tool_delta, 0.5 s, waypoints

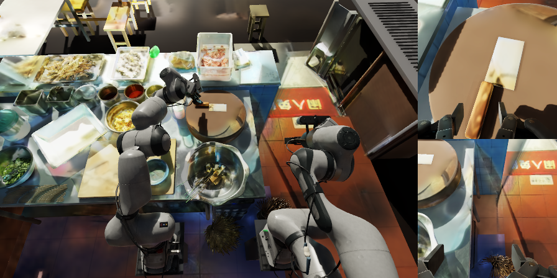R 396 858 482, -2 88 48, 100 2 1, 89. L -60 1094 925, 49 85 20, 26 7 -96, 51. Camera 1249, 0 87 50, 100 0 0

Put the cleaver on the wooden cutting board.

L502502560499501501501
